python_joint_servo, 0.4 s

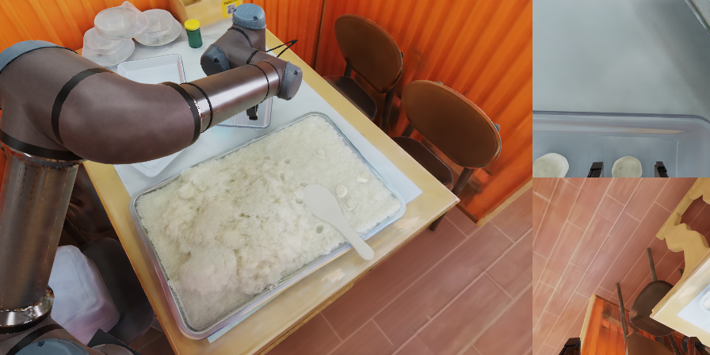R joints 46 -126 109 -95 -71 -42, 377 -365 428, 48 -1 -88, -3 100 -3, 88. L joints 85 -44 70 -116 -91 -116, 766 367 30, 0 0 -100, -93 -37 0, 45. Camera 128 13 795, 48 24 -84, 44 -90 0
right.servo_j([0.801, -2.196, 1.908, -1.655, -1.242, -0.735])
right.gripper.move(0.088)
left.servo_j([1.480, -0.775, 1.221, -2.020, -1.581, -2.031])
left.gripper.move(0.045)

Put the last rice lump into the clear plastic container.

left.servo_j([1.458, -0.848, 1.189, -1.916, -1.581, -2.052])
